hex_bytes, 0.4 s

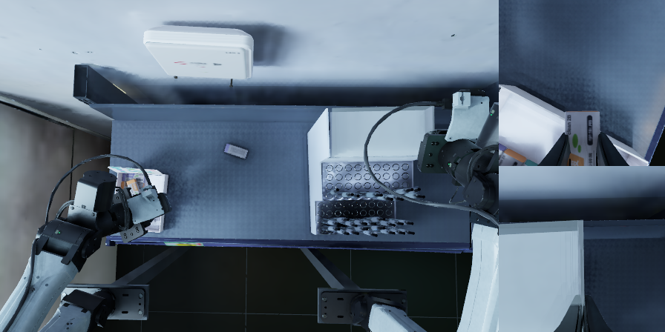R 319 660 102, 1 88 47, 100 0 -2, 3. L -230 828 -32, 45 88 15, 40 -5 -91, 19. Camera 900, -2 100 8, 100 2 0

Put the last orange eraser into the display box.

800800800800800800FF461D81E7957CB80D857FFF
